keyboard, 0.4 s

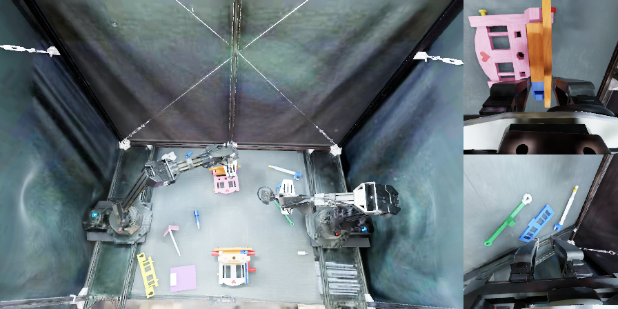R 297 1118 389, 22 86 46, 4 -48 88, 23. L 23 1145 527, -1 100 8, -8 -8 99, 28. Camera 1215, 2 88 47, 100 -2 0

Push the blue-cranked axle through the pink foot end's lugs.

R> d26 f11 w10 k1 e39 j14 L> x28
